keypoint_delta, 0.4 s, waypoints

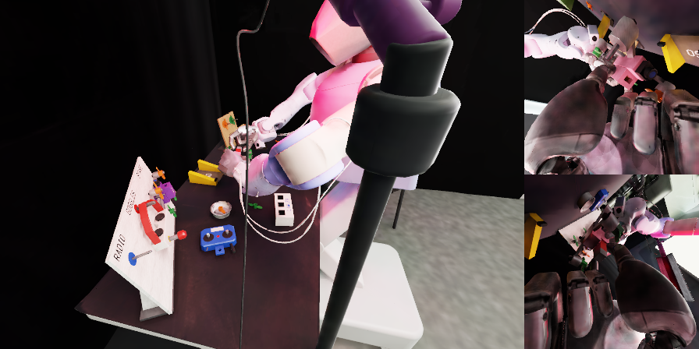R -99 449 874, -18 38 -91, 98 14 -13, 34, tips -53 -67 200, -49 -109 200, -28 -75 101, -8 -76 93, 11 -84 84. L -106 461 821, 5 45 89, -98 -14 12, 28, tips -48 77 195, -47 114 194, -28 79 96, -7 80 91, 13 87 82. Camera 597, 0 55 83, 100 0 0

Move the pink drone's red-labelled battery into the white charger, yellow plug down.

R500501499512502499489498502t503494498i502504499 L500500500509502499491499501t500500500
